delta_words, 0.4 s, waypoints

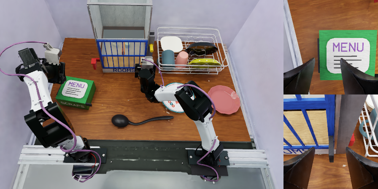R 53 846 648, -3 14 99, 100 1 3, 60. L -372 768 513, 13 74 66, 98 0 -20, 48. Camera 934, 4 87 48, 100 -5 0

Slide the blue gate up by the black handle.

R right 1 tipaway 0 close 60 L right 0 open 1
